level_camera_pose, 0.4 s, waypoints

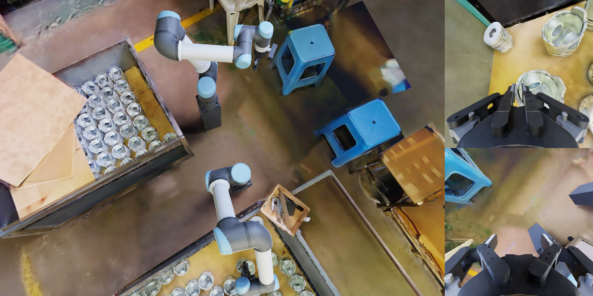R 209 1320 860, -2 100 -2, -37 -2 -93, 85. L 144 1675 -330, 7 80 59, 54 47 -70, 12. Camera 1809, 0 97 25, 100 0 0
R552830465498600498463498407085 L536919168507580559554547430012

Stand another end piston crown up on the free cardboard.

L521918177474576560501562422000
